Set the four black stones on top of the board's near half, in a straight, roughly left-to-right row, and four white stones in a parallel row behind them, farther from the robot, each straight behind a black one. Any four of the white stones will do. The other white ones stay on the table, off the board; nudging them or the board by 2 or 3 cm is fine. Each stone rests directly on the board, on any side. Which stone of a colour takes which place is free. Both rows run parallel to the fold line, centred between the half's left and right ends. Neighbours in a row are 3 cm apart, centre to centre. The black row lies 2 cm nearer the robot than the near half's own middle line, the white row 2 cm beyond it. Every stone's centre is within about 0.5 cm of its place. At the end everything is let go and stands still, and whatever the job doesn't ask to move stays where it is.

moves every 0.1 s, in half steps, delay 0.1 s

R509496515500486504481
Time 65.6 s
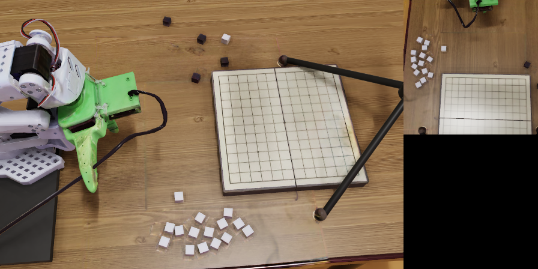C563 R474623312531595501482505598115

R521488532502472504481
R529488549503464508469
R534492560503464508479
R536496564501468510469
R536496566501474508479
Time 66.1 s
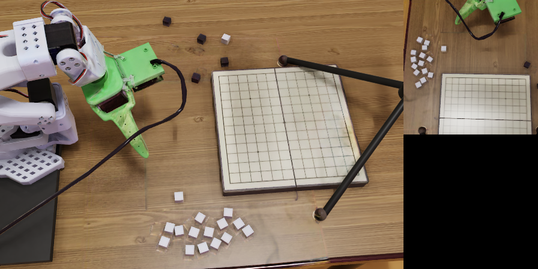C563 R480621321524597509458502591076

R536498564499478506488
R536500564500476504479
R538500566498476504481
R536500566498478504488
R536502566496476504479
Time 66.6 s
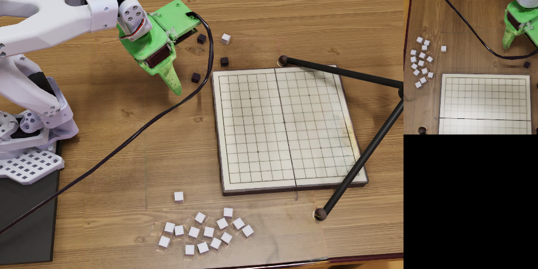C563 R489620337517598512440501580043

R536504566496476504481
R532506561496476504488
R518506538496486504500
R515504532496486502500
R519504536496480502500
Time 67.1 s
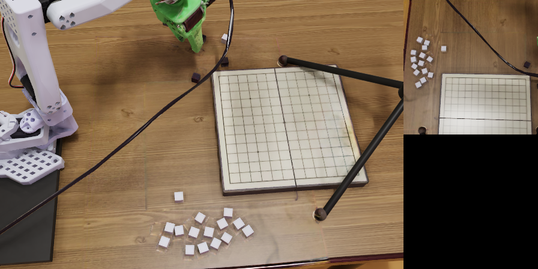C563 R498620350512599511427501569023

R517506536496480502500
R513506529498486502500
R510506525496484502500
R506506521496482502500
R506508519496484502500
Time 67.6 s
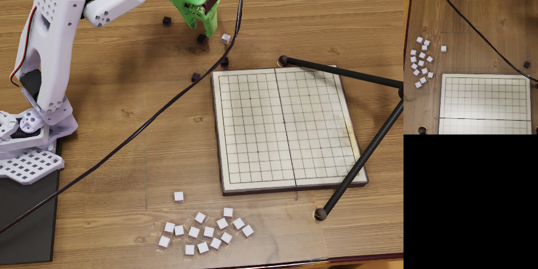C563 R502621356509599509418502557023

R506508519498484502500
R503506514498488500500
R499510508
R497514506
R497514506
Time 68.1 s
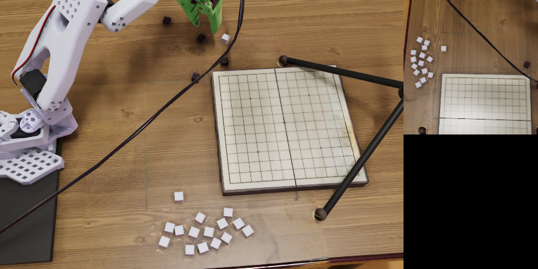C563 R503622358507599508413503549023

R499506506
R501498508
R501498508
R499498508
R499498508
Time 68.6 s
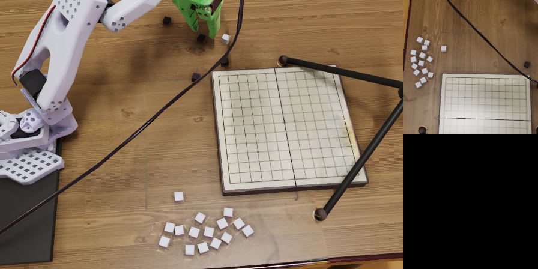C563 R502624358506600507413502549023

R502500504
hold
hold
hold
R498510502500500502500
R494520501498500504500
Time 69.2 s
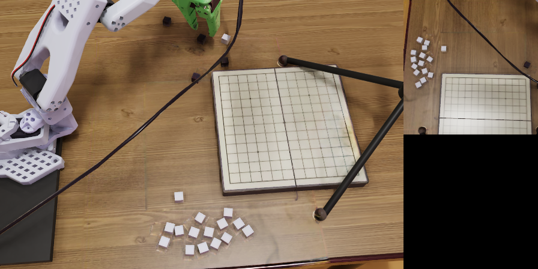C563 R502624359507599508412502548023

R492524499495500506500
R492524497495500506500
R496516498
R496516498
R496520498
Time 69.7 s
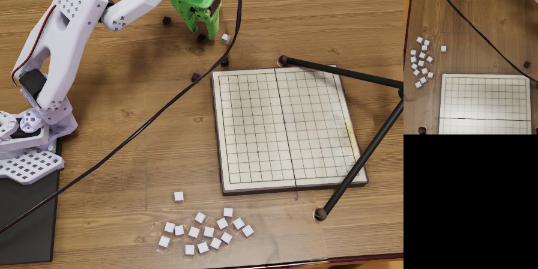C563 R502627360506600507412502547023

R496520496
R496516496
R498512496498500502476
R498508496498500504476
R498506498498500502488
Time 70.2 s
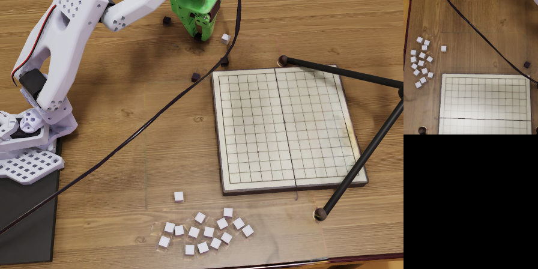C563 R502630360506600507412502547011

R496506496498500504491
R496506496498502504491
R496506496498502504491
R496506498
R498504498
R498504498
R496504498
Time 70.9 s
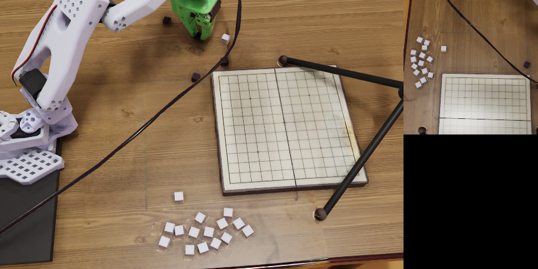C563 R502630360507599508412502547009

R498504498
hold
R498478498500500500491
R498454498
R509446493503488494491
R517452486505474490491
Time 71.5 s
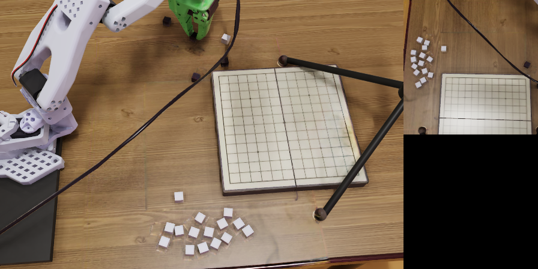C563 R501627359503600504411501546009

R526462462501470494491
R534474443498474496491
R537484435499480494491
R537486433501482492491
R536488437501484492491
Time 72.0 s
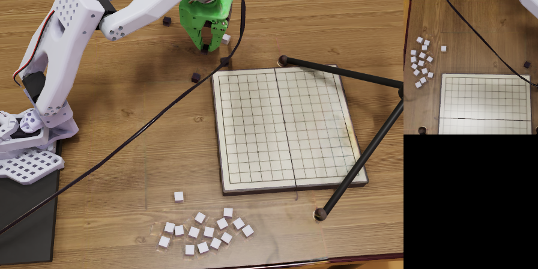C563 R505623349501600502403501522009

R526488464503494492491
R523492470503492492491
R523494466501484492491
R524492464501488492491
R519492474501490494491
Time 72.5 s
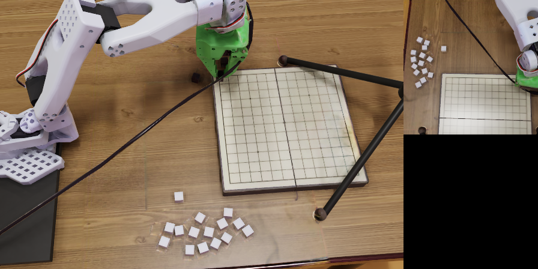C563 R510623337502600502400502509009

R518496480501488494491
R516498481501486494491
R514500483500488496491
R514498485501490494491
R511496491501494494491
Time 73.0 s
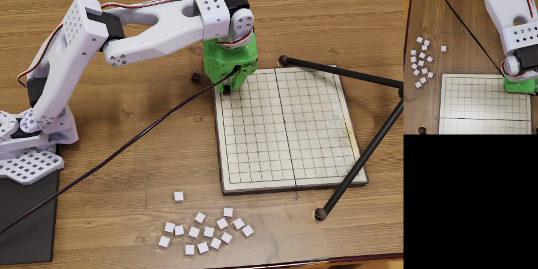C563 R512624332501600501400501496009

R509500495
R508504497
R506504499
R506500497
R506496497
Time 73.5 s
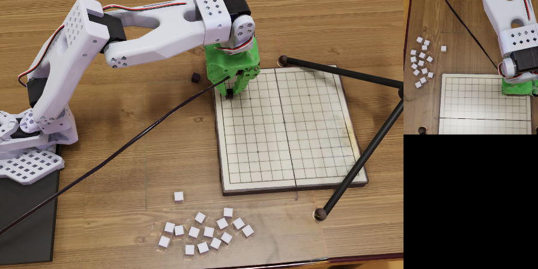C563 R513626332503600502400503493009

R506496497
R506496497
R506496497
R506496497
R504498498
R504498498
hold
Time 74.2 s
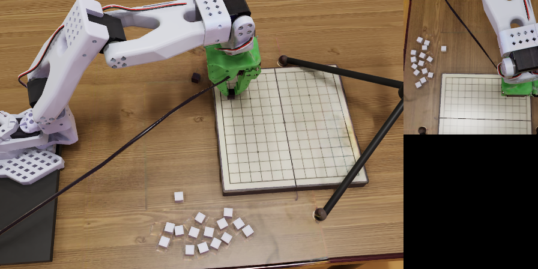C563 R514626332504600502400504493009

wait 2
R500498500500500500514
R500498500500500500514
R498474502500500498511
R496452502500500496500
R495452514503498492500
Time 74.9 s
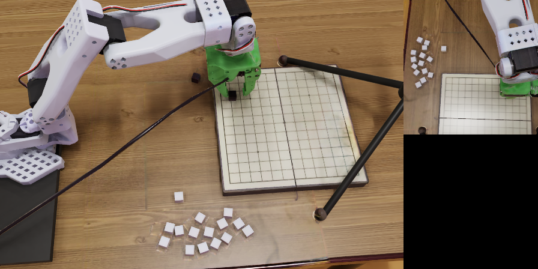C563 R514625331503600502400503494021

R497460528505494488500
R489482547505492494500
R486494561504494496500
R490500543502494498500
R492508535
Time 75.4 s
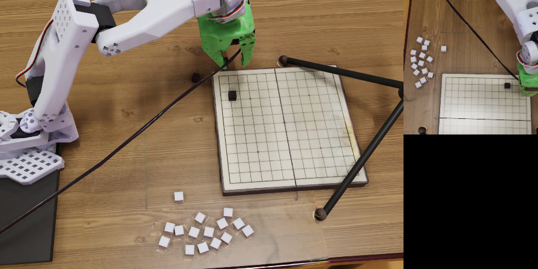C563 R513618339510599505401511491022

R490516537500498502500
R488514539500494502500
R491512529
R494512521500496502500
R494512516498496504500
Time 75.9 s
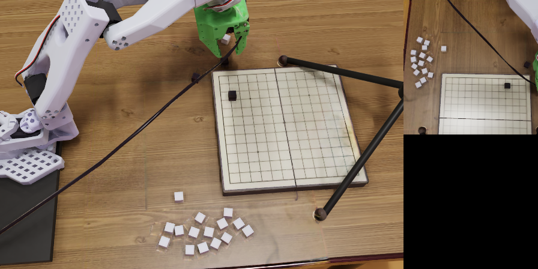C563 R511621345509599506401510489022

R494514516
R493514513498498504500
R493508509
R493508505
R493512505
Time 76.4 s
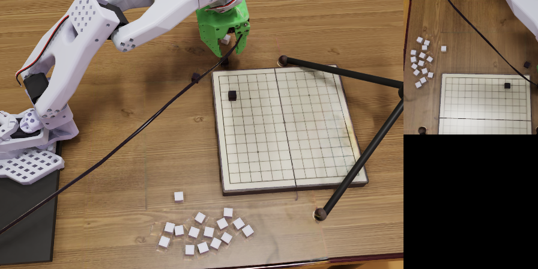C563 R512624347508600505401508487022

R495508506
R497500506
R497498506
R497498506
R497498506
R497498506
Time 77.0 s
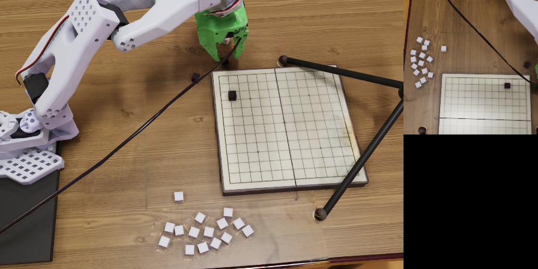C563 R511626347506600505401507487022

R498500504
R500498504
hold
hold
hold
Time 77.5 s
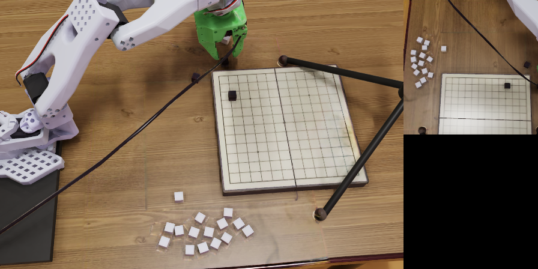C563 R511626348506600505401507487022

hold
R498506500
R498512500
R498516500
R500512500
R498514500
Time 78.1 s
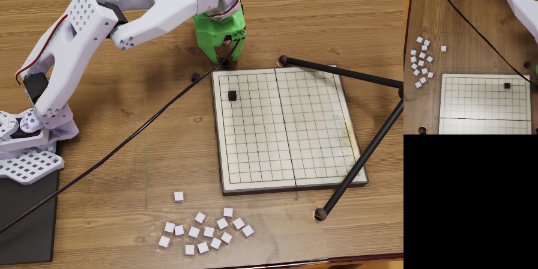C563 R510628348506600505401507487022

R498512500
R500506498500500500478
R502500500500500500478
R502500500500500500489
R500500500500500500491
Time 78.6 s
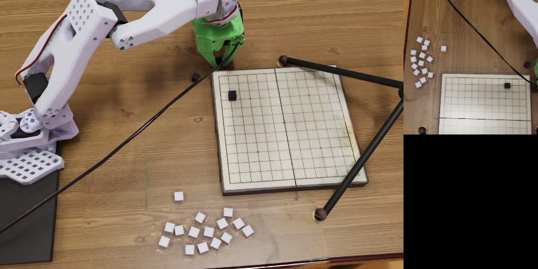C563 R510630348506600505401507487009

R498502500500500500491
R498502500500500500491
hold
hold
hold
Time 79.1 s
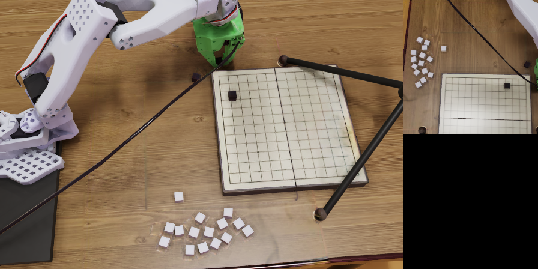C563 R510630348506600505401507487009

R500476500
R502450500
R505448492502502496491
R506456484503504494491
R508464461
